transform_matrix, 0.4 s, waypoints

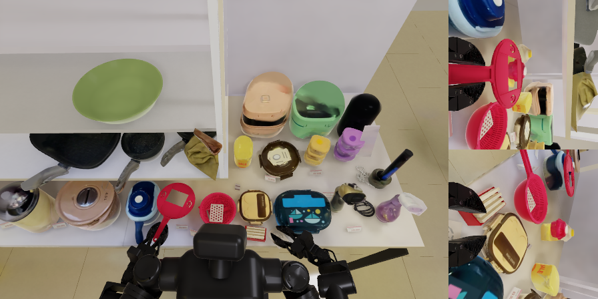R 221 -239 105, 58 67 -46, 75 -66 -1, 35. L 224 274 159, 92 -34 -21, -35 -94 0, 26. Camera -126 -30 1321, 55 2 -83, 2 -100 -2
right matrix: 0.307 0.751 0.585 0.221 0.341 -0.660 0.669 -0.239 0.889 -0.006 -0.458 0.105; gripper: 0.035
left matrix: 0.197 -0.350 0.916 0.224 -0.069 -0.937 -0.344 0.274 0.978 0.004 -0.209 0.159; gripper: 0.026

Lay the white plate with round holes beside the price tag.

right matrix: 0.206 0.883 0.422 0.302 0.406 -0.469 0.784 -0.100 0.891 0.009 -0.455 0.118; gripper: 0.037
left matrix: 0.197 -0.350 0.916 0.225 -0.068 -0.937 -0.343 0.274 0.978 0.005 -0.209 0.159; gripper: 0.000
